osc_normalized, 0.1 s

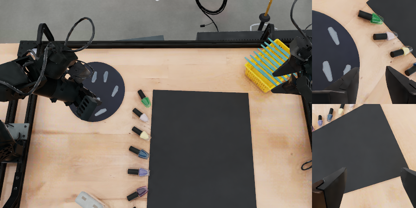R 142 -269 194, -8 67 -74, 89 -27 -35, 56. L 125 205 116, 9 -59 -80, -72 -59 35, 27. Camera -192 23 887, 37 2 -93, 1 -100 -2

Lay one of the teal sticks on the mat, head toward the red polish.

[0.034, -0.008, -0.005, -0.050, 0.016, -0.022, -0.28, 0.021, -0.004, -0.011, 0.040, 0.017, 0.018, 0.50]
